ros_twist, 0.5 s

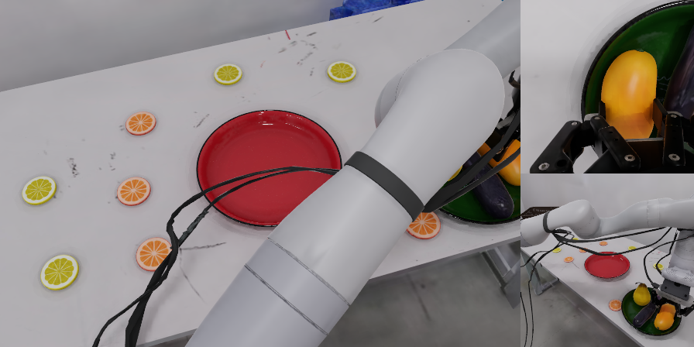R 576 -279 42, 0 0 -100, -63 78 1, 52. Camera -2 3 707, 56 15 -81, 19 -98 -4

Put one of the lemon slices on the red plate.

twist: {linear: {x: 0.002, y: 0.005, z: 0.071}, angular: {x: -0.08, y: -0.11, z: -0.01}}
gripper: {position: 0.067}
